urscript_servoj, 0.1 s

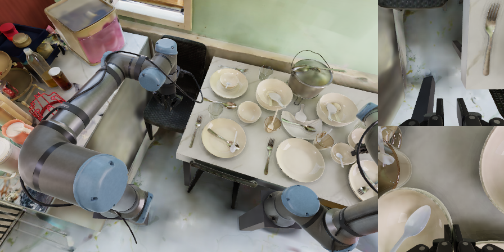R joints -133 -100 -115 -67 98 -49, 260 -755 78, -2 23 -97, 8 -97 -23, 5. L joints -105 -88 -103 -89 91 1, 375 149 233, -14 4 -99, -27 -96 0, 19. Camera -177 30 1049, 49 2 -87, 5 -100 0
servoj([-2.3197, -1.7516, -2.0017, -1.1642, 1.7182, -0.8494]) # right
rq_move(240) # right
servoj([-1.8276, -1.5299, -1.8032, -1.5472, 1.5843, 0.0096]) # left
rq_move(201) # left

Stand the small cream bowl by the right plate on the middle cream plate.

servoj([-2.3161, -1.6752, -1.9340, -1.3053, 1.7191, -0.8467]) # right
rq_move(255) # right
rq_move(200) # left
